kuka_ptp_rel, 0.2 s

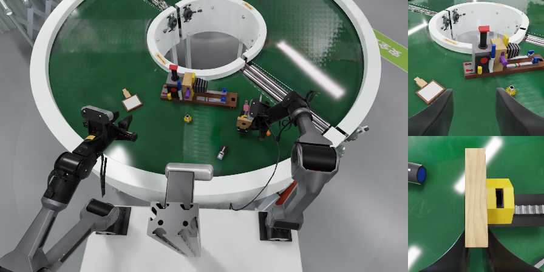R joints -3 104 -70 33 63 -99, 353 -214 86, 10 47 -88, 98 -19 1, 12. L joints -16 41 -42 1 28 -1, 253 224 281, 89 -25 -38, -27 -96 1, 40. Camera -145 -39 921, 47 1 -88, 4 -100 1

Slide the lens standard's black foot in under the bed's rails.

R: PTP_REL {A1 1.13, A2 0.82, A3 -5.26, A4 -3.73, A5 -0.47, A6 10.42}
R: GRIP(0.0)
L: GRIP(41.4)
